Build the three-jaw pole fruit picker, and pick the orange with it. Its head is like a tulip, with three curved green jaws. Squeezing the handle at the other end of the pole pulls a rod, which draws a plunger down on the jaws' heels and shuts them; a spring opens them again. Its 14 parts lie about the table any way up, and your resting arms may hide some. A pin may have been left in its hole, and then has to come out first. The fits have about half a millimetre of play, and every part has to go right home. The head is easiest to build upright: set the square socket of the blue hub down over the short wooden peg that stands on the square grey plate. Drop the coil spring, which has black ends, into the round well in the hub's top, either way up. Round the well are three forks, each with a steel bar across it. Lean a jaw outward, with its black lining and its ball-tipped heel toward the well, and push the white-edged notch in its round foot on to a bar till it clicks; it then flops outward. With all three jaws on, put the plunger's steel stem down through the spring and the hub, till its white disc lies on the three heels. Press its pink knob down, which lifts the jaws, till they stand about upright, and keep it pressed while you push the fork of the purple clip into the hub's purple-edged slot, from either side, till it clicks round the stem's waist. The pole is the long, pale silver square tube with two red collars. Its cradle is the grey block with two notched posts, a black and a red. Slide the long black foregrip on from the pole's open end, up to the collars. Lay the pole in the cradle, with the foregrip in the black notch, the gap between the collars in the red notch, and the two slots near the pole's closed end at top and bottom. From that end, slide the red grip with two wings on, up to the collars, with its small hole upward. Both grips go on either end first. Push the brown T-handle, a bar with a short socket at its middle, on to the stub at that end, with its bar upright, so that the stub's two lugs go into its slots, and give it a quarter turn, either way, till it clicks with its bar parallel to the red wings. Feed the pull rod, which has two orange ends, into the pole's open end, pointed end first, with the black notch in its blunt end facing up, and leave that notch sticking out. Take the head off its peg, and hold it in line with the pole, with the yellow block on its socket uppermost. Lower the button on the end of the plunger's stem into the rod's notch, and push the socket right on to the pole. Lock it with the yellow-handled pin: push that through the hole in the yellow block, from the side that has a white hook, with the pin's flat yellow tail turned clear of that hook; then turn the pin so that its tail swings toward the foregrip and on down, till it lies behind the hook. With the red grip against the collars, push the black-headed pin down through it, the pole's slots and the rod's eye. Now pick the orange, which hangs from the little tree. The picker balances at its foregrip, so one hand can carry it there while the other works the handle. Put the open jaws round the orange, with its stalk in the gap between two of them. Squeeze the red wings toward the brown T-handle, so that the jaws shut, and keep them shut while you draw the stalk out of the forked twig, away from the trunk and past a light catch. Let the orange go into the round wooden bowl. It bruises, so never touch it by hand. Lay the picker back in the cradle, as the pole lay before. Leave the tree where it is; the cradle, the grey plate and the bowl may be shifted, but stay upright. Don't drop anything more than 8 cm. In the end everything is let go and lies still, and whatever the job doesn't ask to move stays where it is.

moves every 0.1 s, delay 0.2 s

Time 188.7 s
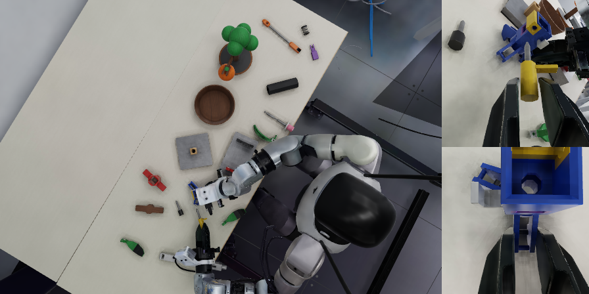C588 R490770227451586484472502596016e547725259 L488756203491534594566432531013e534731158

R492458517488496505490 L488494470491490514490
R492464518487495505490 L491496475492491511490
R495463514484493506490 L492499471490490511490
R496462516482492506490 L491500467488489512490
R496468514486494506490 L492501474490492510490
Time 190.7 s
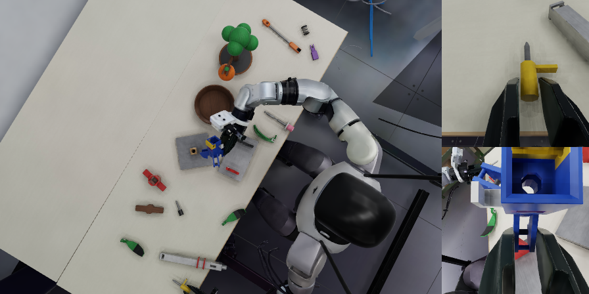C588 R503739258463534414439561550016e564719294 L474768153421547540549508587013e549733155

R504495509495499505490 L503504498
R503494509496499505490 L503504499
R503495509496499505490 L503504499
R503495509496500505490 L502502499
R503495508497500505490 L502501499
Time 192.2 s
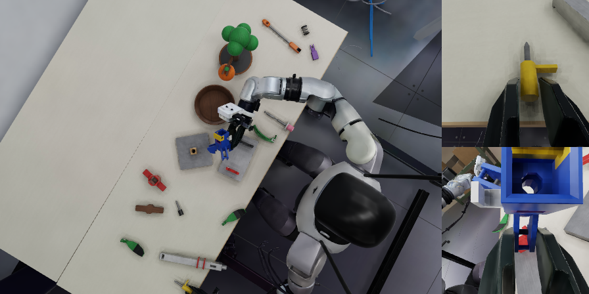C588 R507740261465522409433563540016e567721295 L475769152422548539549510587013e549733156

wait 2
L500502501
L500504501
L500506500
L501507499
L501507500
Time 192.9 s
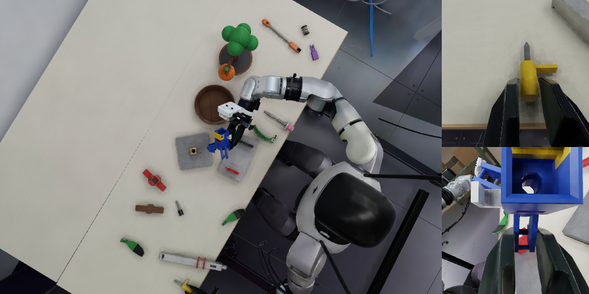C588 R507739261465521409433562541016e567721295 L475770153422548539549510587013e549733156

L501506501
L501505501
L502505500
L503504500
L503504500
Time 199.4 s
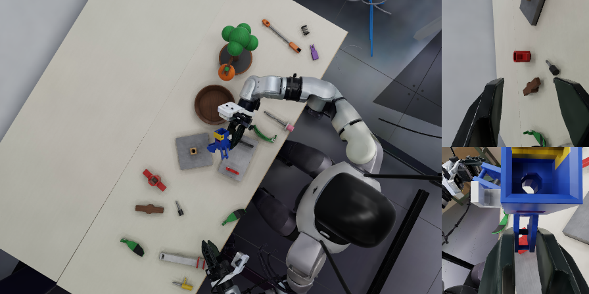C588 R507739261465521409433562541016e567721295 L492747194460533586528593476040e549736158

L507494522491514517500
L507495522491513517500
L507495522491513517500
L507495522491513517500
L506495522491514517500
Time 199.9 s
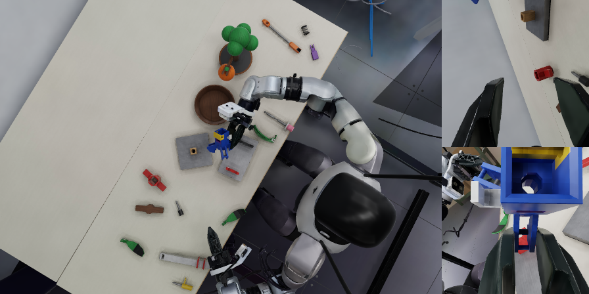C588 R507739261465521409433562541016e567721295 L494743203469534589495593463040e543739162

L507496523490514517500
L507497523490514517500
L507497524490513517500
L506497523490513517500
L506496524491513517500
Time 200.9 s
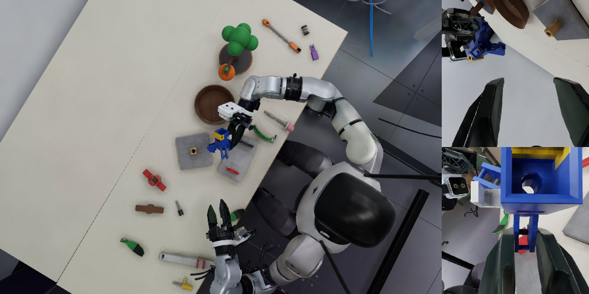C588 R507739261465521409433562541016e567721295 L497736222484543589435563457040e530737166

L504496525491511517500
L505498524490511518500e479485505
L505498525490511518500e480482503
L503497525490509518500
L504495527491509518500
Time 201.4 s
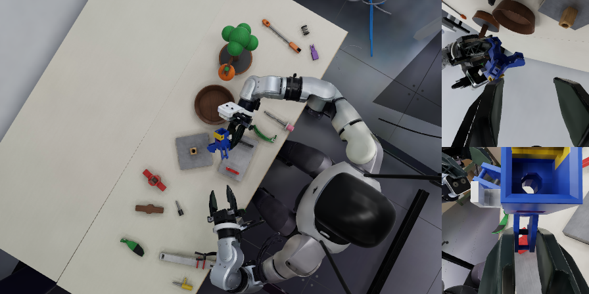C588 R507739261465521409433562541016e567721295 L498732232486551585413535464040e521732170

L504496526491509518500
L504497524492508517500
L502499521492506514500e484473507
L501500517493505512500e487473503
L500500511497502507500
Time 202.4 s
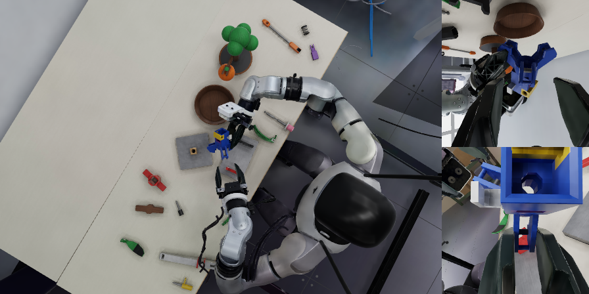C588 R507739261465521409433562541016e567721295 L502729248482561577402493482040e508716176

L499497511498502507500
L498497509499501505500
L497498505
L496497503
L496496503
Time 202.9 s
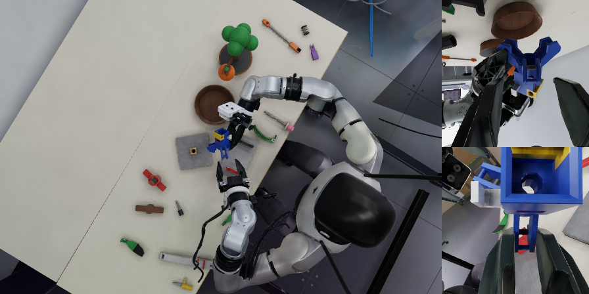C588 R507739261465521409433562541016e567721295 L502728251479563575402484486040e505711178

L497495503
L496495503
L496495503
L497498502
L498498501
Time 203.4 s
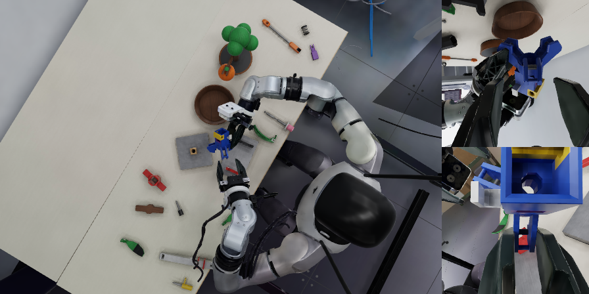C588 R507739261465521409433562541016e567721295 L502728251479563575402484486040e505711179

hold
hold
hold
L499504504501500499500
L498508508
L497510509501500498500
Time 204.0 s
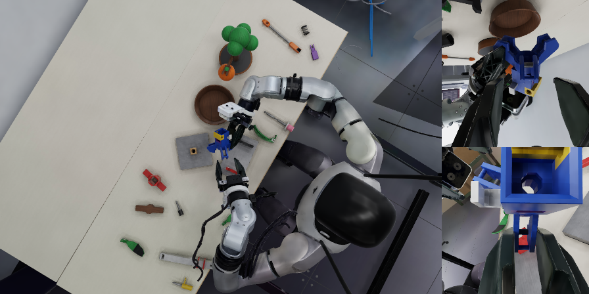C588 R507739261465521409433562541016e567721295 L501728251478562575402483486040e505712179

L497507505
L497506503
L498506504e500499501
L499507505e499500502
L498506506
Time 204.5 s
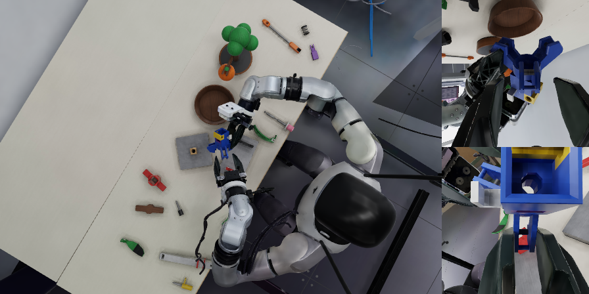C588 R507739261465521409433562541016e567721295 L500730254479561576402485485040e505715181

L498505507
L499503505
L500502502
hold
L501500500500500500467
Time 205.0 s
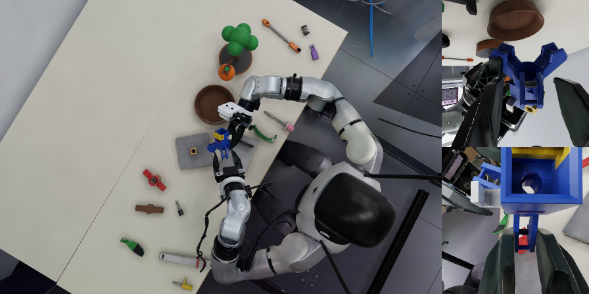C588 R507739261465521409433562541016e567721295 L500733257480562576402486485040e504715183

L501500500500500500467
L502500500500501499480
L501500500500500500491
L501500500500500500491
L501500500500500500491
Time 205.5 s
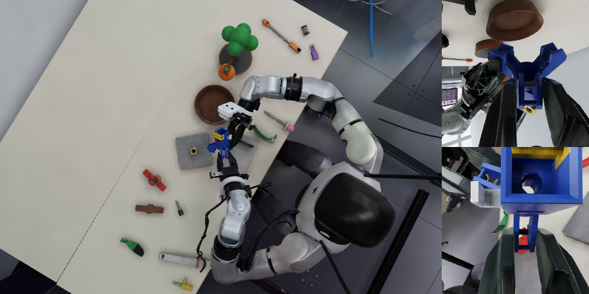C588 R507739261465521409433562541016e567721295 L499733257479562576402485485017e504716183

hold
hold
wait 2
R499500500500500500514
R499500500500500500510
R500500500500500500506
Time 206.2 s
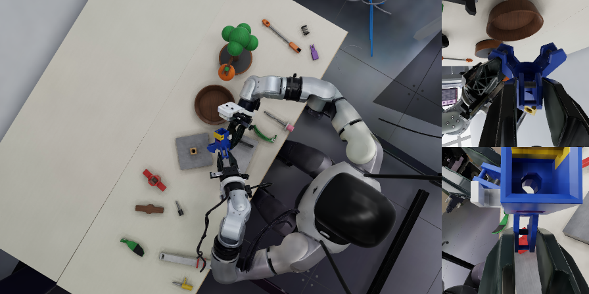C588 R507739261465521409433562540017e567721295 L500733257479562576402485485017e504716183

hold
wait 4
R503498507
R505496513
R505496516
R503499511
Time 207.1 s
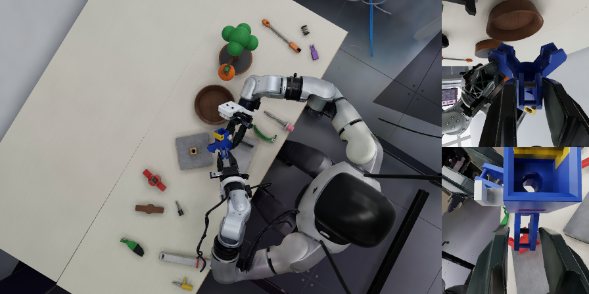C588 R508738262465521409433562540025e567721295 L500733257479562576402486485017e504716183

R503500509
R503500509
R503500511
R503500510
R503500510
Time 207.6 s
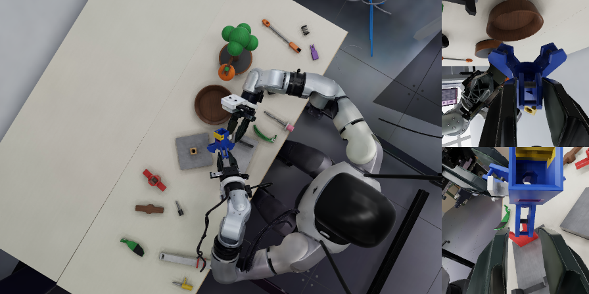C588 R509737267465520409432562540025e569719296 L500733257479562576402486485017e504716183

R503500510
R502500508
R501501505
R500501503
R500501503
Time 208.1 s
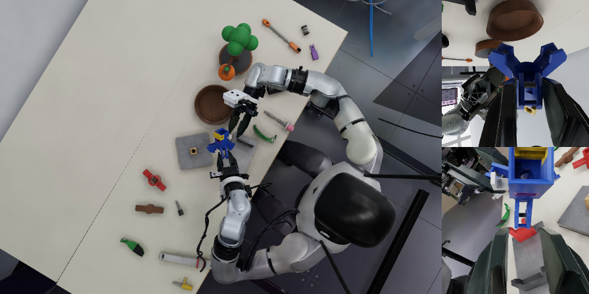C588 R510736270465520409432562540025e569718297 L500733257479562576402486485017e504716183

R500501502
R500501502
hold
hold
hold
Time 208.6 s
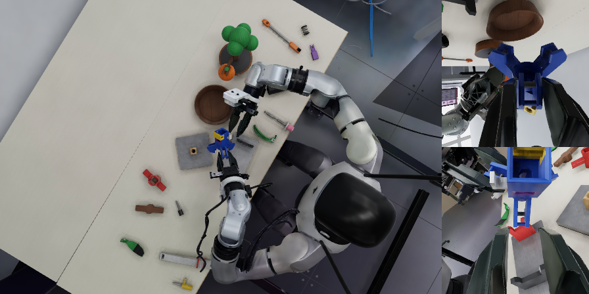C588 R510737270465521409433562540025e569718297 L500733257479562576402486485017e504716183

hold
L504496497504503493490
L509492494508506487490
L508487493512507484490
L507483495513507484490
L506484495513506483490
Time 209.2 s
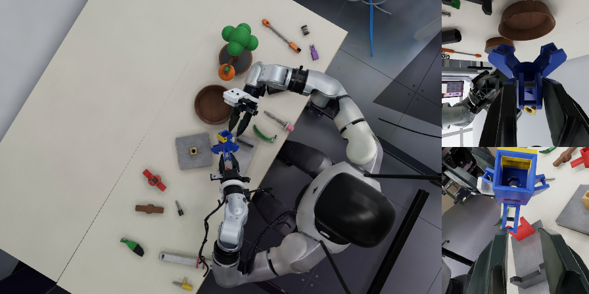C588 R510737270465521409433562540025e569718297 L503733255493560580400501490017e507717179

L504487495513505482490
L503488495513505482490
L502488496513505483490
L502489497513505482490
L501491496512504482490
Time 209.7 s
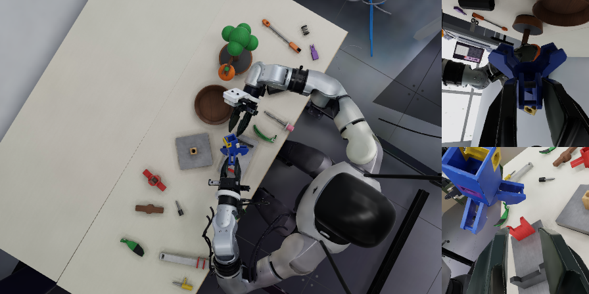C588 R510737270465521409433562540025e569718297 L507730253514545588404527501017e511721173

L501492496512504481490
L501492496512503481490
L501492496512503480490
L501493496511503480490
L502492496512503479490
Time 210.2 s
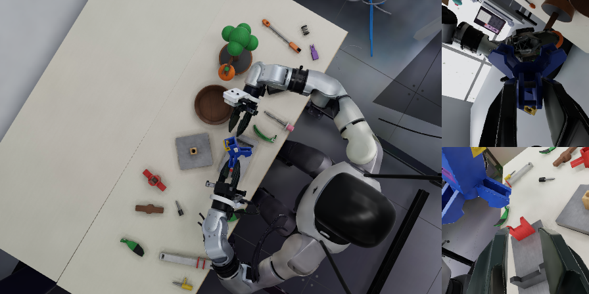C588 R510737270465521409433562540025e569718297 L508728252529523593416552513017e515726171

L502493496512503479490
L502493495511503479490
L501493496511502479490
L502495496511502478490
L502495496511502478490
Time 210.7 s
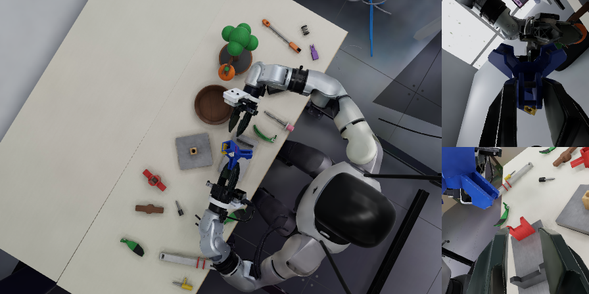C588 R510737270465521409433562540025e569718297 L509726252536498593436572526017e518732172

L501496496510502478490e508507500
L501496496510502478490e508507500
L500496497510501478490
L500496497510501477490
L499496497509500477490
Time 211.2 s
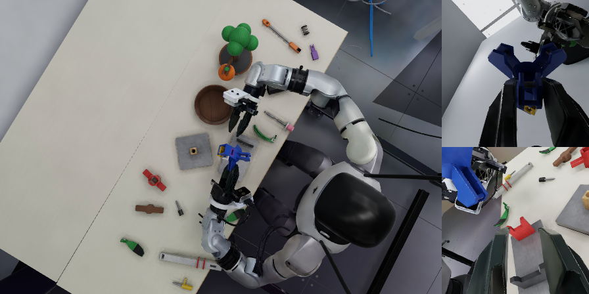C588 R510737270465521409433562540025e569718297 L510725251532474591461584538017e522736172

L499497497509500477490
L499498497509500477490
L498498497508500477490
L497498498507499477490
L497498498507499477490
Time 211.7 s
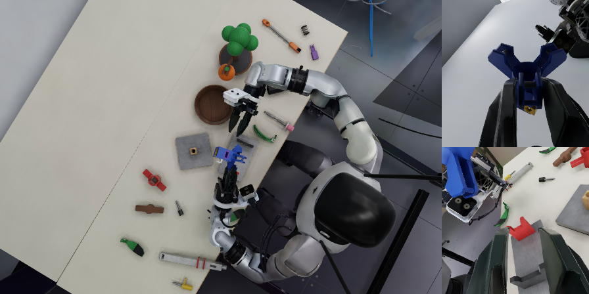C588 R510737270465521409433562540025e569718297 L510724251519454587489587548017e528741174

L497499498507499476490
L496500498507499476490
L496500499507499476490
L496500500506498476490
L497500500506498476490
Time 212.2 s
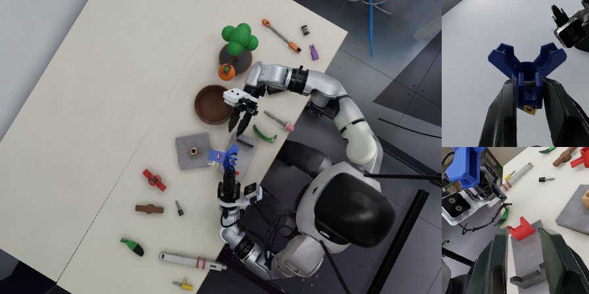C588 R510737270465521409433562540025e569718297 L507725251497444583515582556017e534745175

L497501500505499477490
L496501500505499477490
L496502501504499476490
L496502501504498476490
L496502502503499476490
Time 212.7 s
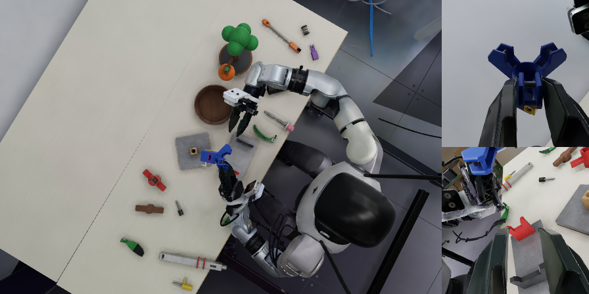C588 R510737270465521409433562540025e569718297 L504726251473445579538569561017e542748176

L495502502503499476490
L495503503502499476490
L496504504502499477490
L497504504501500480490
L499502503501501484490
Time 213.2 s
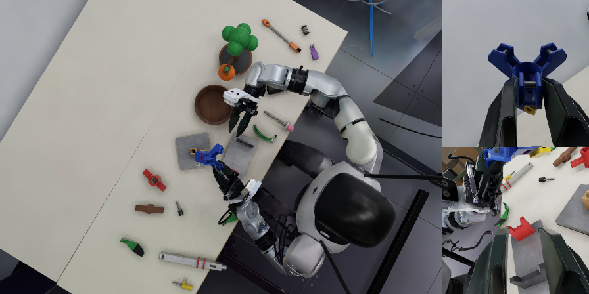C588 R510737270465521409433562540025e569718297 L500728252451457576556551565017e548749177

L500502503501501486490
L501502504501501486490
L501503504500501486490
L502502504500501489490
L504500503501502493490
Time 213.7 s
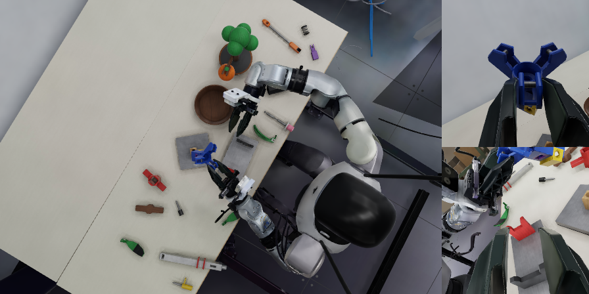C588 R510737270465521409433562540025e569718297 L496730253440471574564538567017e551750179

L506497503502502497490
L507495503502502499490
L507495503
L508495503502502500490
L508495503502503500490
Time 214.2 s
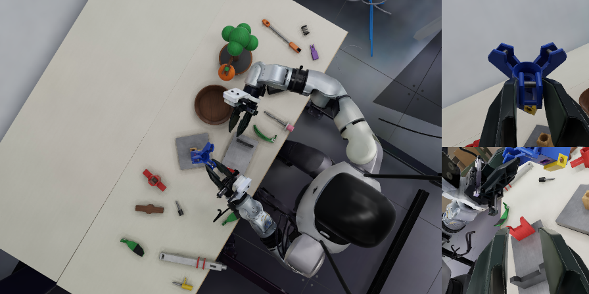C588 R510737270465521409433562540025e569718297 L495731253437477574566534567017e552750180

L506497502
L504498501
L503499500
hold
hold
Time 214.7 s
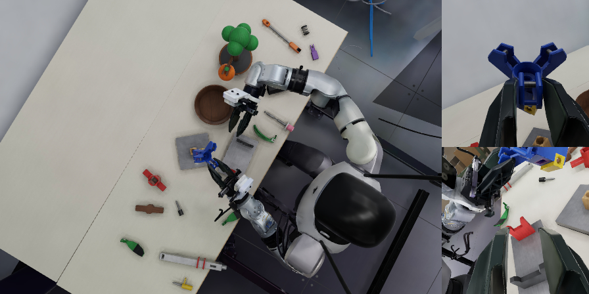C588 R510737270465521409433562540025e569718297 L497730253439476575568533566017e552750180

L495504502499499492490
L490507503497499484490
L486512504495499478490
L484513503494499477490
L483516504494499477490
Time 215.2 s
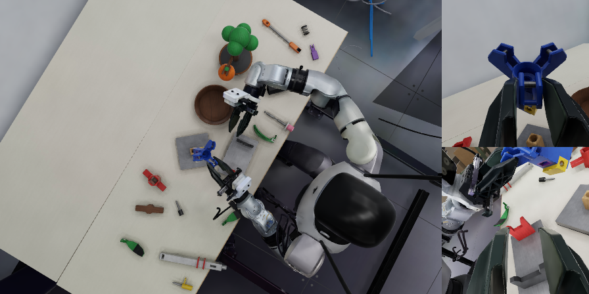C588 R510737270465521409433562540025e569718297 L495730255437483576571526565017e551751183

L483518504493500477490
L482522504492500477490
L482521504493501479490
L485519503494501483490
L489520502495500488490
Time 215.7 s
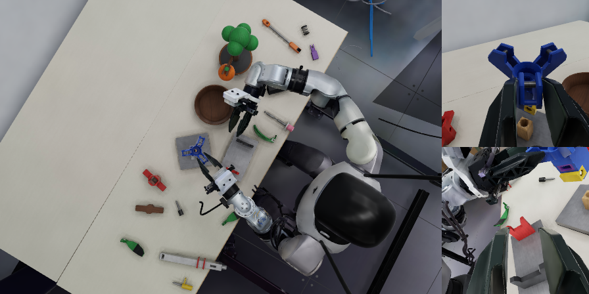C588 R510737270465521409433562540025e569718297 L488734258436509576577507564017e543752192

L493518501496500493490
L495515501498500496490
L496511501499500497490
L496508501
L496508501499500498490
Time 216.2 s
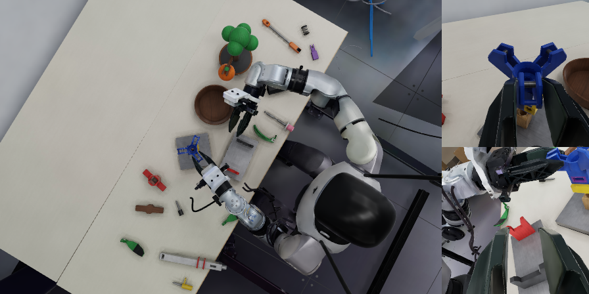C588 R510737270465521409433562540025e569718297 L485741258439522576578500563017e539751196

L496509501499500497490
L496507501
L497503501
L498500501
L498499501
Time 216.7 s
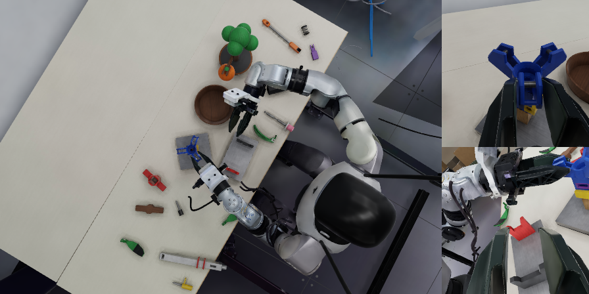C588 R510737270465521409433562540025e569718297 L484744259439525575577498563017e539751195

L498499501
hold
hold
hold
hold
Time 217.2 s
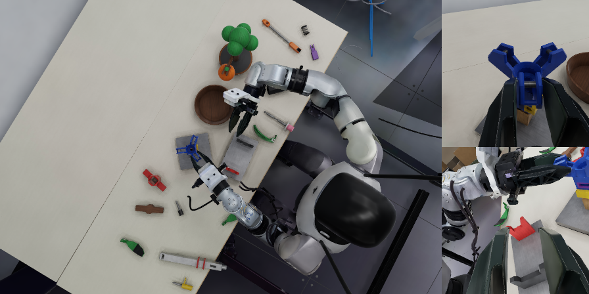C588 R510737270465521409433562540025e569718297 L483744259439525575577498563017e539751196

hold
L502500498500499501490
L504501496500497503490
L504501497500498503490
L502498499
L500498500
hold
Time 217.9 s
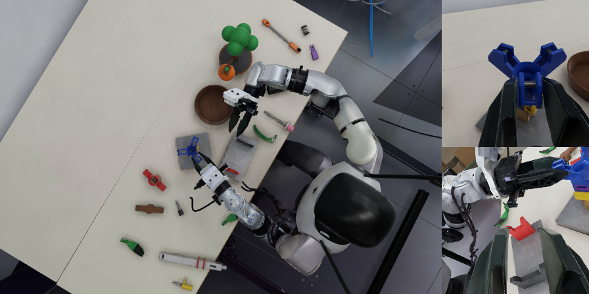C588 R510737270465521409433562540025e569718297 L484745258438524574576498564017e541752195

hold
hold
hold
hold
hold
hold
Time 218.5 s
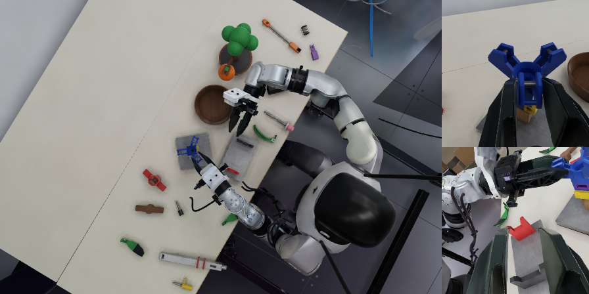C588 R510737270465521409433562540025e569718297 L484745258437524574576499565017e541752195

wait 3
L500501500
L500502500
L500505500
L500508500
L500508500
L500507500
L500508501
L500507501
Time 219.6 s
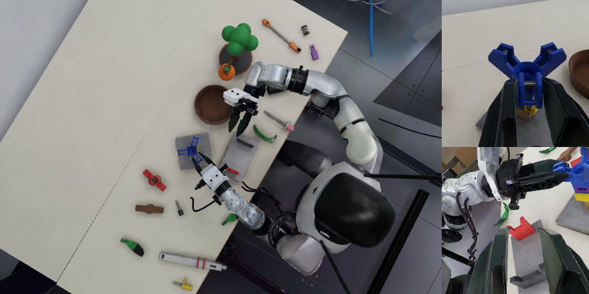C588 R510737270465521409433562540025e569718297 L484746258437523574576499565017e542752194

L500508501
L499510500
L500500500500500500490
L500500500500500500490
hold
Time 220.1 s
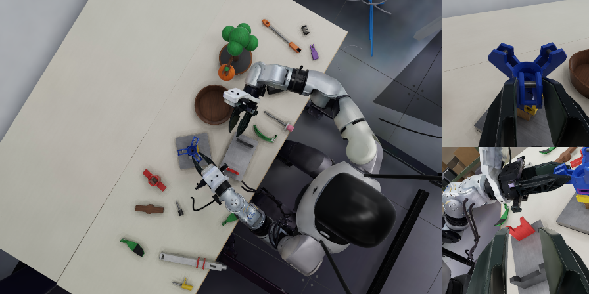C588 R510737270465521409433562540025e569718297 L484747258437521575577500564017e543752193

hold
hold
L499493501499499499490
L499486501498499498490
L499489501499499497490
L500497500
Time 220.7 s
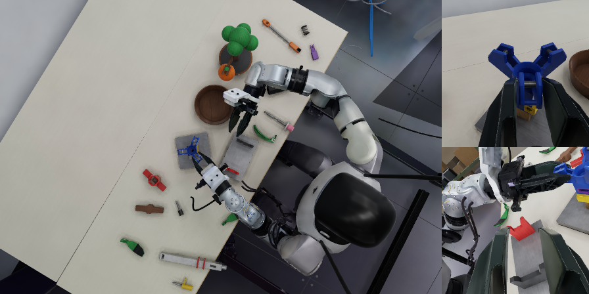C588 R510737270465521409433562540025e569718297 L484746258437522575577500564017e543752193

L500502499
hold
hold
hold
hold
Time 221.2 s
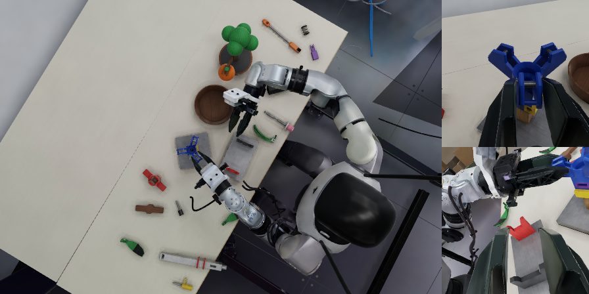C588 R510737270465521409433562540025e569718297 L484744259437524574576500565017e541752195

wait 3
L500501500
L499502500
L499503500
L500505500
L500507500
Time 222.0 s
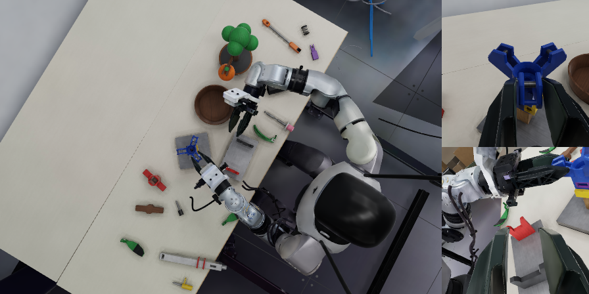C588 R510737270465521409433562540025e569718297 L484744259437524574576499565017e541752195

L500509500
L501507500
L501507501
L501508501
L500508500
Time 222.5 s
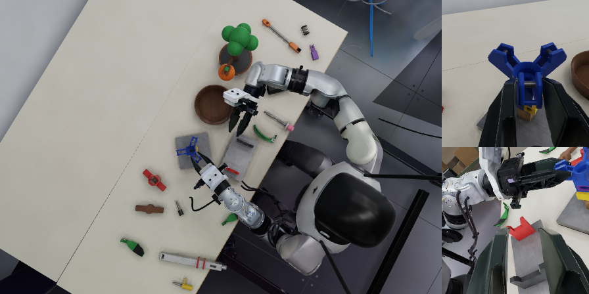C588 R510737270465521409433562540025e569718297 L483746258436524573576499566017e542752195

L501509500
L501512500
L500500500500500500490
hold
hold
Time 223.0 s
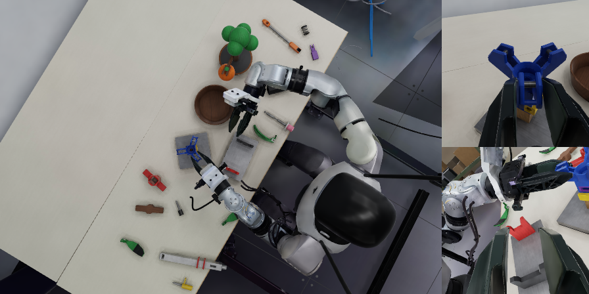C588 R510737270465521409433562540025e569718297 L483747259437521574576499565017e543752194

hold
hold
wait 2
L501496500
L501490500498500500490
L501491500
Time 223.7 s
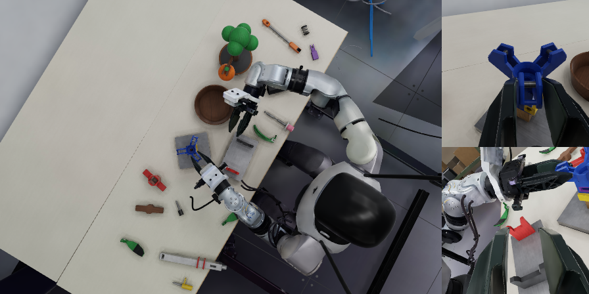C588 R510737270465521409433562540025e569718297 L484747259437522574576499565017e542752194

L501495500
hold
hold
hold
L498501499
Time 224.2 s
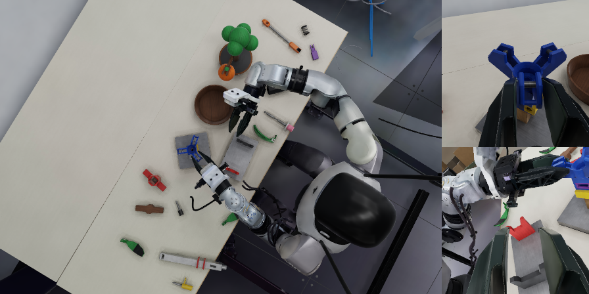C588 R510737270465521409433562540025e569718297 L484744259437523574576499565017e541752195

L498501499
L498503500
L499504500
L499507500
L499509499
L499507500
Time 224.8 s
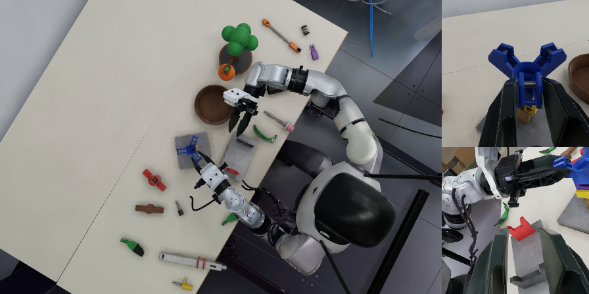C588 R510737270465521409433562540025e569718297 L484745259437523574576499565017e541752195

L499506500
L500507500
L500507499
L500509500
L499511499
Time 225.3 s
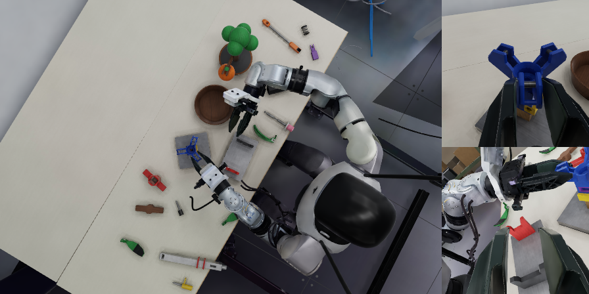C588 R510737270465521409433562540025e569718297 L484747259437522574576499565017e542752194

L500500500500500500490
L500500500500500500490
hold
hold
hold
